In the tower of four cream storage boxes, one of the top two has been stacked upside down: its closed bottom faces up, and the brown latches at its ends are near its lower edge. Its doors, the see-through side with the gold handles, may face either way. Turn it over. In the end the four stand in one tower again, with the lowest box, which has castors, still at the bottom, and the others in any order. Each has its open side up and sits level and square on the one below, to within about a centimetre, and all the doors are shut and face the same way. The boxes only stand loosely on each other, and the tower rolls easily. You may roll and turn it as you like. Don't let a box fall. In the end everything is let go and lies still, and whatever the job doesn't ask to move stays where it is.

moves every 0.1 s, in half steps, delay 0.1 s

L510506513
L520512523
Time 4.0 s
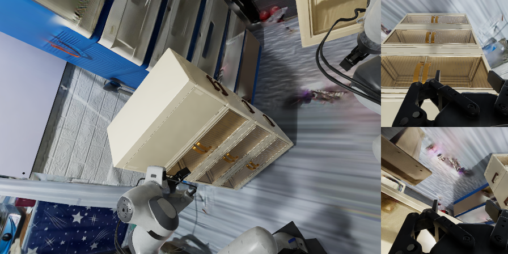C542 R501672361476588540412498452088e552658229 L330671296477589540413500451087e415626173

L535522543
L550528560
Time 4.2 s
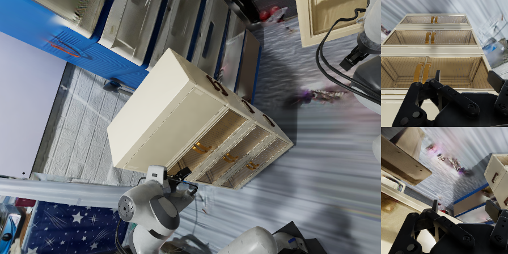C542 R501672361476588540412498452088e552658229 L331672298477589540412498452087e415625174

L561532571
L566532575501498496500
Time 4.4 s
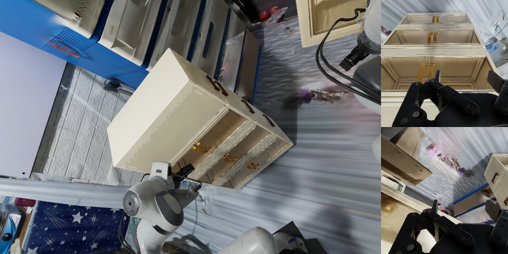C542 R501672361476588540412498452088e552658229 L335675302476589540412498452087e414624175

L548522556
L543522549
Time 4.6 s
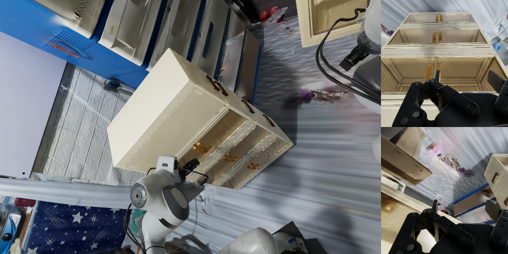C542 R501672361476588540412498452088e552658229 L339677307476589539412498452087e413622177

L539522544
L542524541
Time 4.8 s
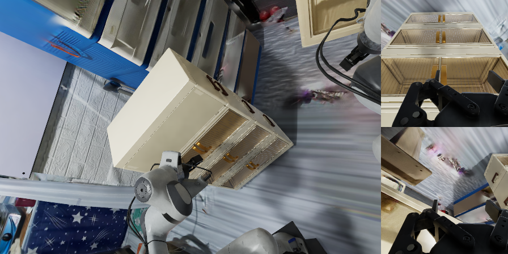C542 R501672361476588540412498452088e552658229 L340678309477589539412498452087e412620178

L535518533
L532518528
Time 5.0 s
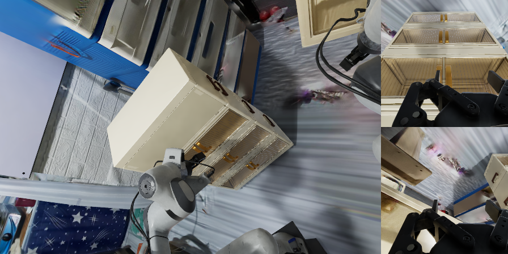C542 R501672361476588540412498452088e552658229 L343681312477589539412498452087e411619179

L530514524
L528514522
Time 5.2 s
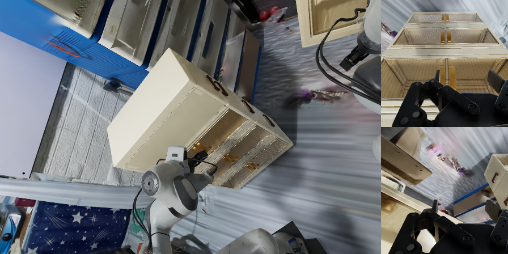C542 R501672361476588540412498452088e552658229 L344681313477589539412498452087e410618180

L528514520
L526512518
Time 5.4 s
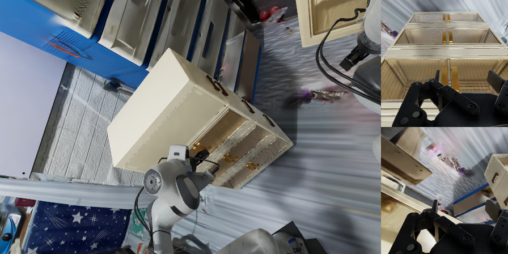C542 R501672361476588540412498452088e552658229 L345683314477589539412498452087e410618181

L526512518
L526512518
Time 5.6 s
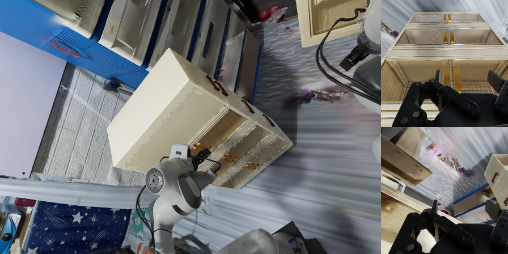C542 R501672361476588540412498452088e552658229 L346684315477589539412498452087e410617181

L525510517
L522506515
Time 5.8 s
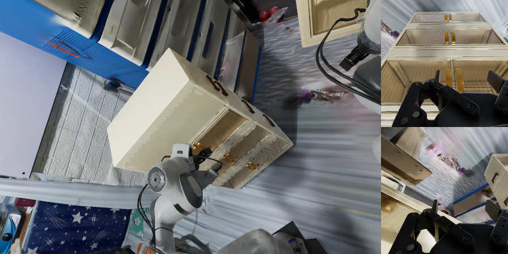C542 R501672361476588540412498452088e552658229 L347684315477589539412498452087e410617181

L517504511
L515500510
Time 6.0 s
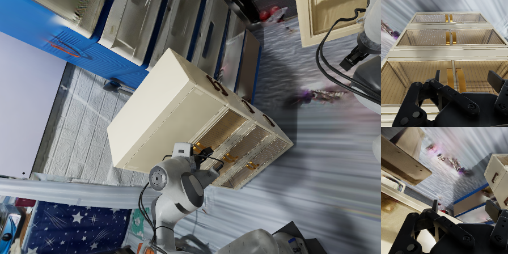C542 R501672361476588540412498452088e552658229 L347685316477589538412498452087e410617182

L514500508
L514500508
L514500508
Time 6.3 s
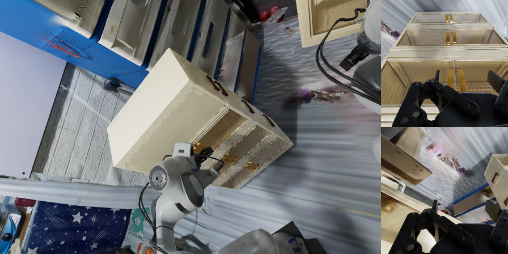C542 R501672361476588540412498452088e552658229 L348685316477589539412498452087e409617182

L512500507
L508500503
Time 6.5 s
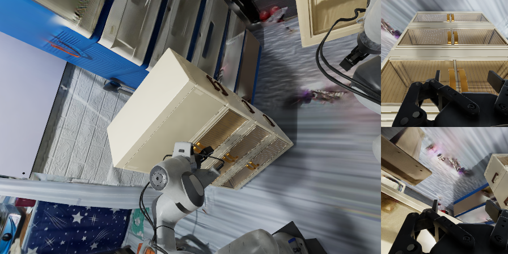C542 R501672361476588540412498452088e552658229 L348685317477589539413499451087e409616182

hold
hold
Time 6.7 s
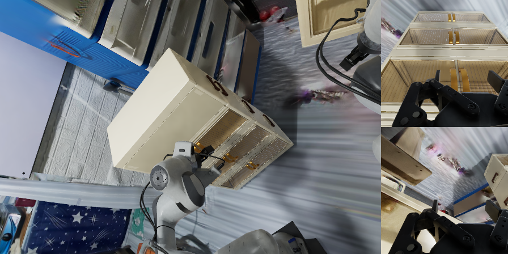C542 R501672361476588540412498452088e552658229 L349685317478589540413500451087e409616182

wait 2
L489514517
L480530535
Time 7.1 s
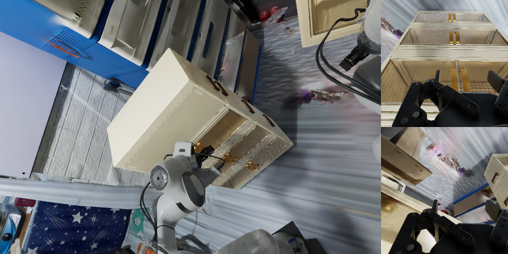C542 R501672361476588540412498452088e552658229 L349685317478589540413500451087e409616182

L474534546
L470534550
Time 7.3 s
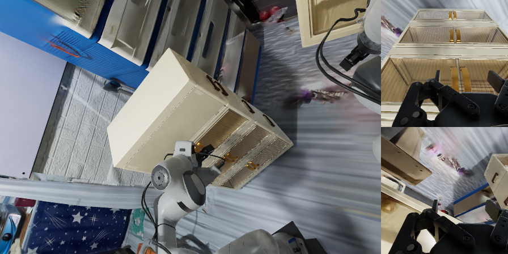C542 R501672361476588540412498452088e552658229 L348687320478588541413501451087e407614185

L470522545496498499486
L470508540496498499486
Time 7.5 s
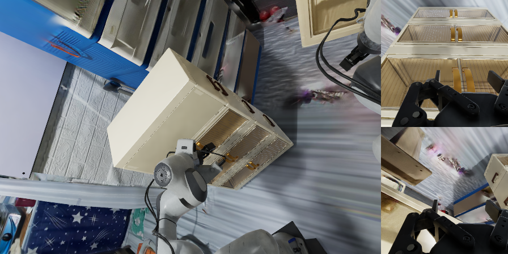C542 R501672361476588540412498452088e552658229 L347690323478589541413501451085e406611189

L472496529497498500460
L478492518497498500460
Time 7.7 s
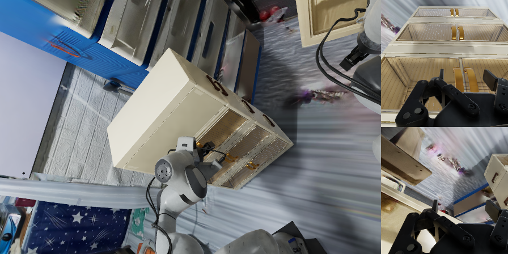C542 R501672361476588540412498452088e552658229 L346691326479589541413501451073e404609192

L480492509497498500460
L482492503499498502460
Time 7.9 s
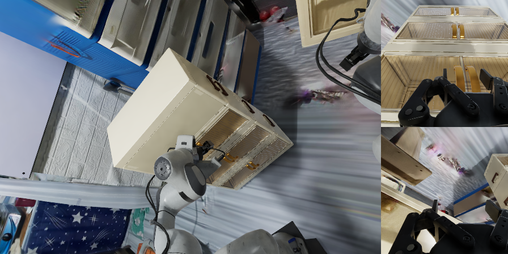C542 R501672361476588540412498452088e552658229 L346691326479589540413501451059e404608194

L483492502499498502460
L488492503499500502460
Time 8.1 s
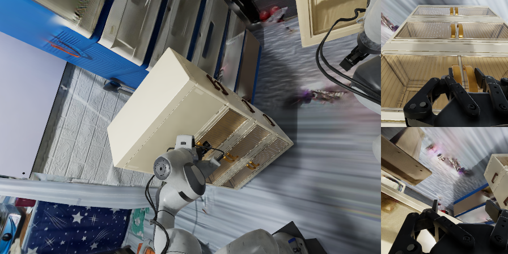C542 R501672361476588540412498452088e552658229 L345691326478589540413501451043e404608194

L489492504499500502460
L490492503499500502460
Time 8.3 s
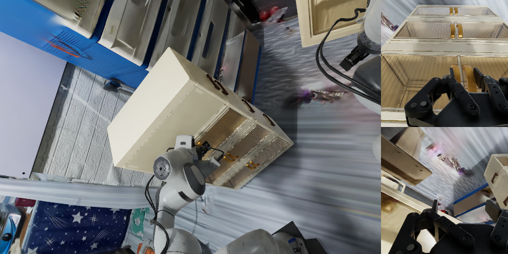C542 R501672361476588540412498452088e552658229 L345691326478589540413501451041e404608194

L490492503499500502460
L492492501
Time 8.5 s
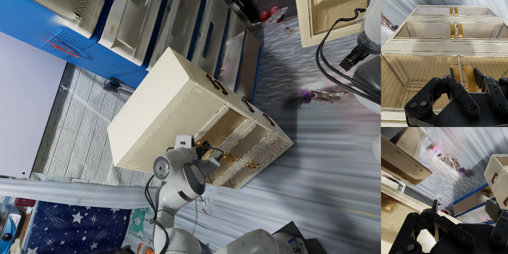C542 R501672361476588540412498452088e552658229 L345691327479589540413501450041e403608195

L493492499
L494492498
